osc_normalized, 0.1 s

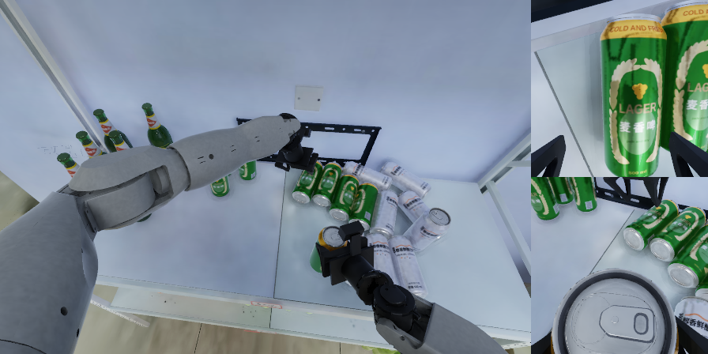R 436 -53 169, 77 40 -50, 45 -89 -1, 66. L 715 35 95, 14 -29 -95, -27 -93 24, 80. Base. Head 8 52. Camera 149 68 767, 61 9 -79, 15 -99 0

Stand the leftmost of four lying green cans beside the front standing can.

[0.000, 0.000, 0.000, 0.000, 0.000, 0.000, 0.44, -0.043, 0.013, -0.078, 0.008, 0.053, -0.008, -0.80, 0.000, 0.000, 0.000, 0.000, 0.000]
